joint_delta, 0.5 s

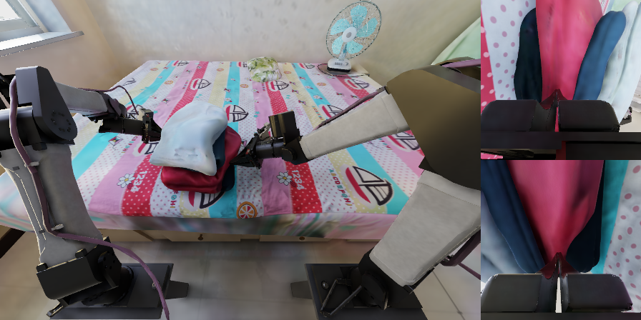R joints 26 108 50 22 -40 65, 323 24 85, 29 84 -46, -14 -43 -89, 0. L joints 20 134 102 -53 64 -7, 447 282 88, 34 -83 -44, 20 -40 90, 0. Camera -10 0 468, 66 0 -75, 0 -100 0

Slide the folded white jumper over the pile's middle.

R434339453407528484519 L571380422485500523519
